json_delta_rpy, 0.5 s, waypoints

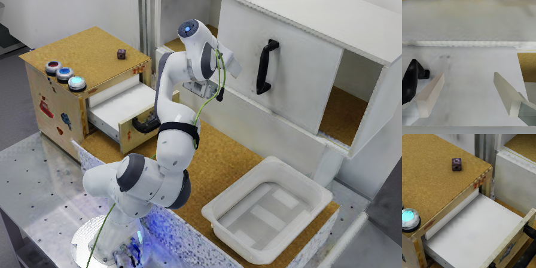R 482 -48 385, 67 1 -74, 0 100 1, 78. Camera -639 -867 1262, 59 48 -65, 67 -74 6

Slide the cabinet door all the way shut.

{"arm": {"position": {"x": -18.9, "y": -92.8, "z": 13.0}, "rotation": {"roll": -0.5, "pitch": -6.7, "yaw": 0.3}, "grip": 1.00}}
